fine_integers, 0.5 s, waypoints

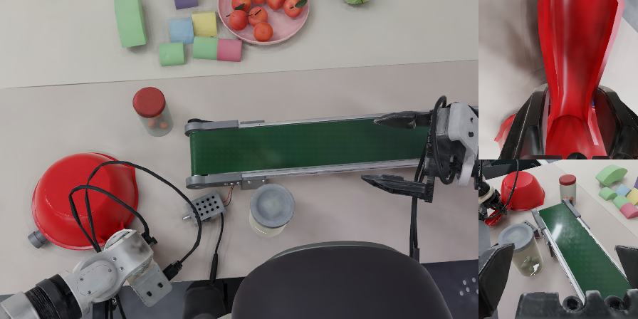R 248 -147 214, 28 89 -35, 93 -35 -12, 85. L 163 242 23, 15 28 -95, -59 79 14, 33. Camera 75 50 730, 32 -2 -95, -6 -100 0
24832,-14718,21400,-17875,-11343,-11222,8463,16253,24198,2331,-8834,27515,3349,3258

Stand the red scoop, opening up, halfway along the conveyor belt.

24836,-14703,21404,-17876,-11336,-11223,8462,16136,24068,6529,-8911,27627,3102,0
